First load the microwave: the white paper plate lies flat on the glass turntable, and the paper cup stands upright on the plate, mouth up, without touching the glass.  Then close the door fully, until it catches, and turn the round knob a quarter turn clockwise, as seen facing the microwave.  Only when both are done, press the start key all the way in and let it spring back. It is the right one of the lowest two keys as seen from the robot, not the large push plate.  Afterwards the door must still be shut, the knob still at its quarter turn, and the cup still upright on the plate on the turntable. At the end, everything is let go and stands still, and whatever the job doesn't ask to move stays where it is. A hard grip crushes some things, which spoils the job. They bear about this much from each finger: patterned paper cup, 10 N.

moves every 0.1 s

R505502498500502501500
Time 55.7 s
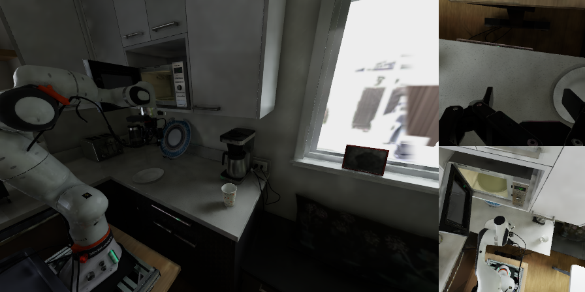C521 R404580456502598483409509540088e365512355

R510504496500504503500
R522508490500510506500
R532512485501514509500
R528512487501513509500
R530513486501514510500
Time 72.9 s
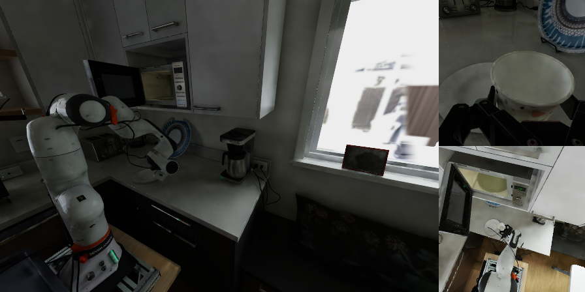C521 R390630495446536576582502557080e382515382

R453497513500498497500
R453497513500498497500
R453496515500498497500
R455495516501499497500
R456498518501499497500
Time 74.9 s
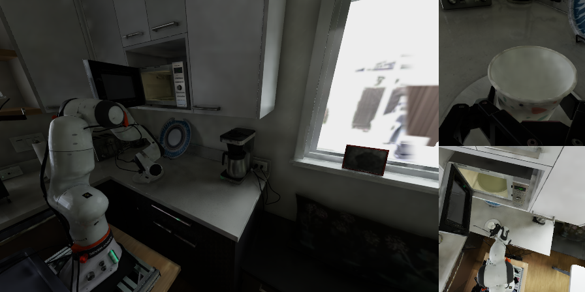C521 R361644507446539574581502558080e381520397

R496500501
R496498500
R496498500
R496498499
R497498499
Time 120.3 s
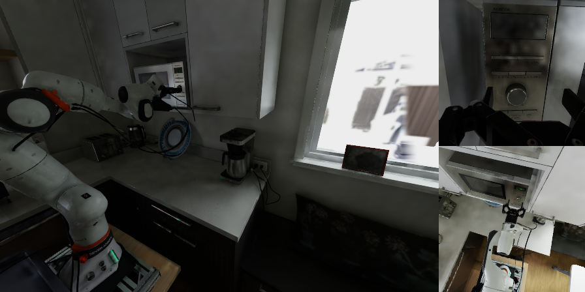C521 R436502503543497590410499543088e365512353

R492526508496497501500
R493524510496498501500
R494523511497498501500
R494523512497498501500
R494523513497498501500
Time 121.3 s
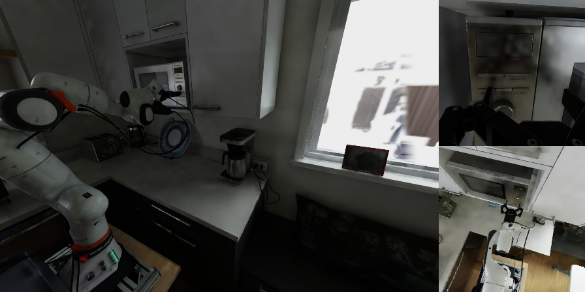C521 R433506507541497591409500541088e367512355

R500515504497500502500
R500515504497500502500
R500514504497500502500
R500510503
R500506502
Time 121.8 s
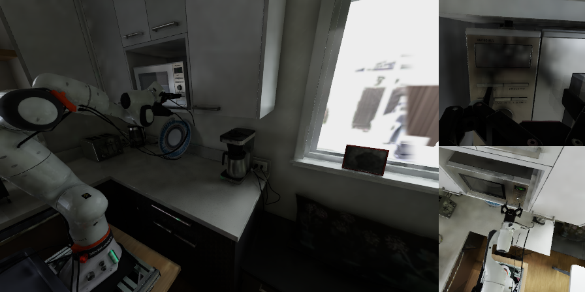C521 R433510508541499591409501541088e366512356

R500502500
R499500500
hold
R499499499
R499498499
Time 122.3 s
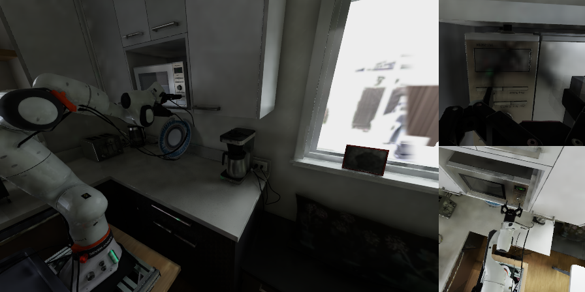C521 R433511508541500591409500541088e366512356

R499498499
R499498499
R500498499
hold
hold
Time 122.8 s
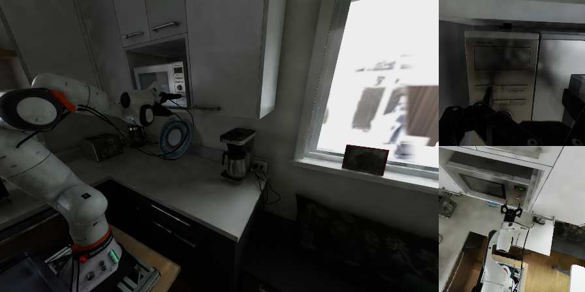C521 R433510508541500591409500541088e366512356

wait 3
R502500503
R504500506
R505500509
R507499511
R508499513
R509499515
R508500514
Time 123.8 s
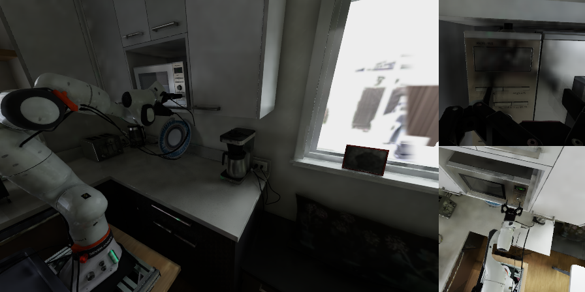C521 R434510509541501591409500541088e367511357

R507500511
R505499509
R504499507
R504499507
R504499507
R504499507
R504499507
R504499507
R505499509
R506499511
R506499511
R506499511
R506499511
R506499511
R506499511
R506499511
R506499511
R506499511
R508499513
R509499516
R509499516
R509499516
R509499516
R509499516
R509499516
R509499516
R509499516
R509499516
R509499516
R502499503
R494499490
R487498478
R481498467
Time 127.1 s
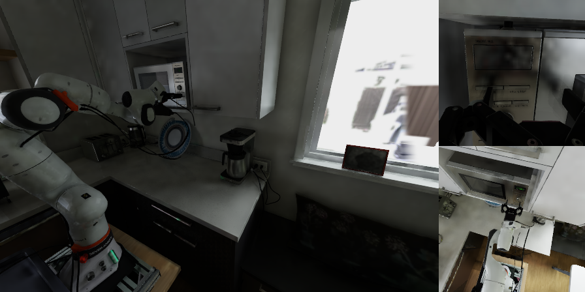C521 R433509508541500591409500541089e366512357

R482500470
R482495470
R482489472
R484478475
R485469477
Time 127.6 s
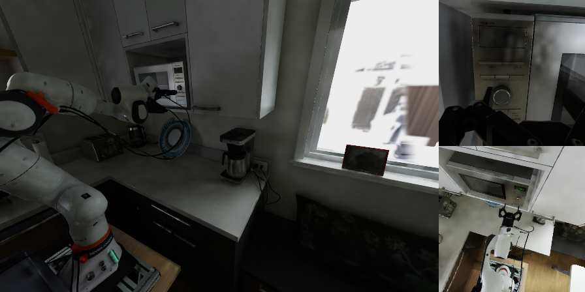C521 R428504499541500591409500541089e361513347

R490477483
R494486490
R498496497
R500501502
R501503503
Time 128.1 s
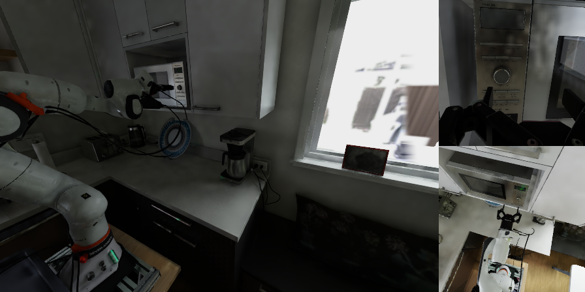C521 R426498495541500591409501541089e358515341

R501502503
R501502503
R501502503
R500500502
hold
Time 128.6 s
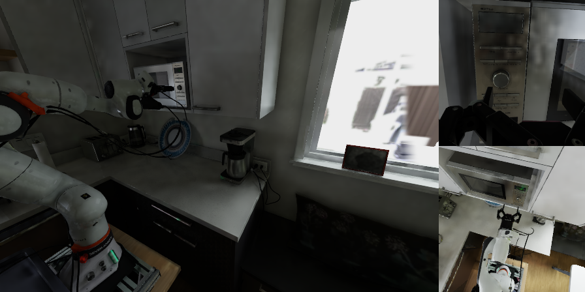C521 R426500496541501591409499541089e358515342

R500498500
R501497500
R501497500
R501497500
R500497500
R501498500
hold
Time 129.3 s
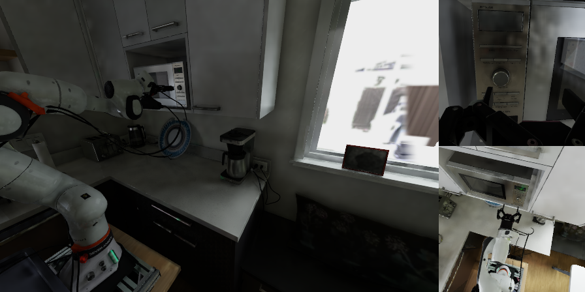C521 R426499496541500591409499541089e358515342

hold
hold
hold
hold
hold
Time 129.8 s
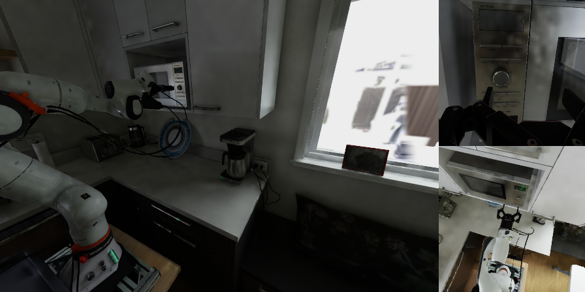C521 R426499496541500591409500541089e358515342

hold
hold
hold
hold
hold
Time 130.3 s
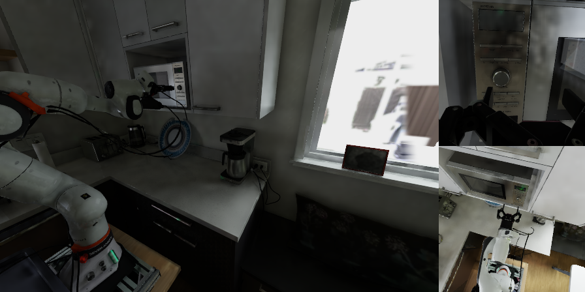C521 R426499496541500591409500541089e358515342

done
